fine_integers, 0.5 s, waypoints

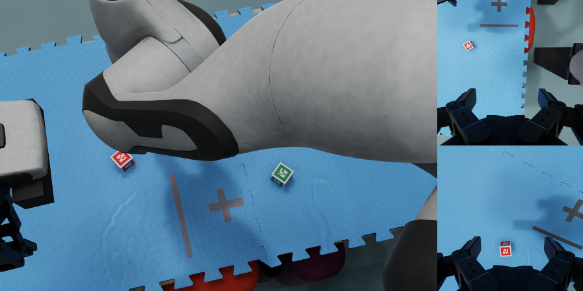R 519 90 192, 0 0 -100, -91 -42 0, 85. L 326 255 400, -3 -2 -100, -100 -2 3, 85. Camera 169 61 925, 33 -7 -94, -22 -98 0
51910,8967,19179,26415,-16942,-39,8496,32559,25487,39965,22233,-21759,-97,8495

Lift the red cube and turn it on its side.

49144,18445,8220,27202,-15605,73,8496,32559,25487,39965,22233,-21759,-97,8495
